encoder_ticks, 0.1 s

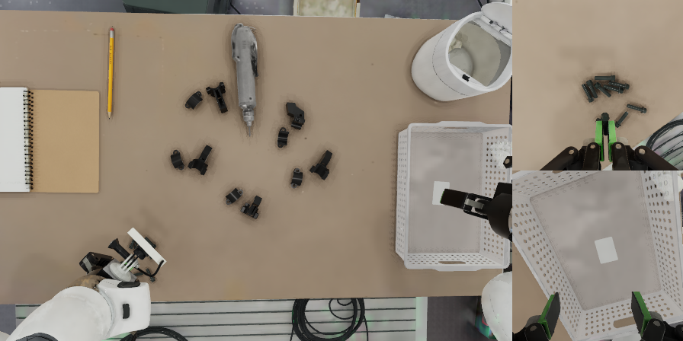R joints 2 -13 -4 -137 -1 125 18, 461 -429 127, 0 0 -100, -30 -95 0, 83. L joints -27 -20 -4 -154 -2 135 15, 334 208 62, 1 0 -100, -69 -73 0, 4. Camera 557 -4 803, -5 -6 -100, 0 -100 6
2075,1898,2003,485,2040,3467,2250,83,1735,1816,2002,293,2029,3579,2214,4

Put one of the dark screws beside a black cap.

2075,1898,2003,485,2040,3467,2250,83,1735,1821,2002,300,2027,3576,2214,0
